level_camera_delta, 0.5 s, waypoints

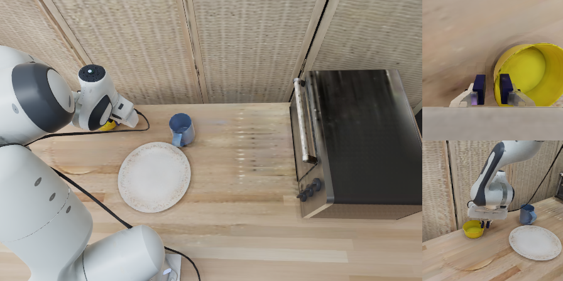R -415 871 525, -18 98 7, -91 -19 37, 18. Camera 919, -6 89 44, 100 6 0

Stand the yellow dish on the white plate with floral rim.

R498509508500499502482
